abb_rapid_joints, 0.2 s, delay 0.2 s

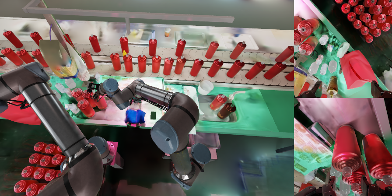R joints 140 -65 92 -157 -84 -7, 369 390 241, 32 56 -76, -87 50 0, 49. L joints 134 -119 95 -94 -87 -4, 159 670 519, 30 36 -88, -76 64 0, 87. Camera -171 6 1061, 54 2 -84, 6 -100 1
T_ROB_R: MoveAbsJ [140.1,-64.6,92.3,-156.9,-83.6,-6.9], vmax, fine, tool0;
T_ROB_R: g_MoveTo 48.9;
T_ROB_L: MoveAbsJ [134.1,-119.0,95.4,-93.7,-87.0,-4.3], vmax, fine, tool0;
T_ROB_L: g_MoveTo 87.5;

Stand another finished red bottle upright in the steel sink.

T_ROB_R: MoveAbsJ [140.4,-62.8,91.1,-157.5,-83.8,-6.5], vmax, fine, tool0;
T_ROB_R: g_MoveTo 48.6;
